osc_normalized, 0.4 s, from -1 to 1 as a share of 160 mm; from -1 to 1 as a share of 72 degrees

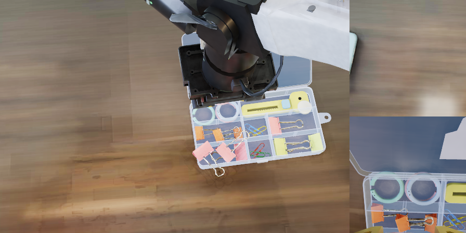R 290 -35 75, 9 4 -99, 8 -100 -3, 28. L 270 354 321, 48 -1 -88, -1 -100 1, 94. Camera 12 17 707, 37 1 -93, -7 -100 -4

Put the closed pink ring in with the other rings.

[-0.014, -0.001, -0.102, -0.023, -0.007, 0.009, 0.45, 0.000, 0.000, 0.000, 0.000, 0.000, 0.000, -1.00]
